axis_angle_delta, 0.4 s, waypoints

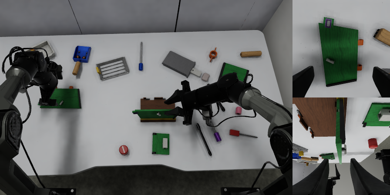R 293 -71 115, 2 71 -70, -100 2 0, 32. L 379 334 75, 8 2 -100, 100 -5 8, 98. Camera 9 2 853, 40 0 -92, -1 -100 -1

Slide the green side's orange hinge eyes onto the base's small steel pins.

right position: 0.0 0.0 0.0; gripper: 3.3
left position: -0.7 0.3 -1.3; rotation: -0.15 0.57 0.81 1.8; gripper: 9.7
